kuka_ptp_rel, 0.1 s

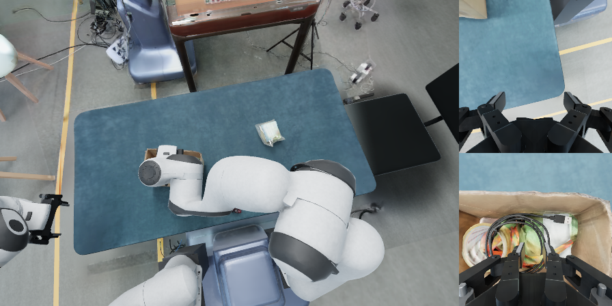R joints 24 18 25 -123 -36 142 45, 415 170 132, 26 -6 -96, -25 -97 0, 27. L joints 15 -27 28 -143 16 116 91, 279 541 287, -4 1 -100, -97 23 4, 85. Camera 160 0 1022, 30 -6 -95, -20 -98 0

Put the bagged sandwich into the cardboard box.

R: PTP_REL {A1 0.00, A2 -0.04, A3 -0.01, A4 -0.06, A5 0.02, A6 0.02, A7 -0.01}
R: GRIP(27.6)
L: GRIP(84.9)
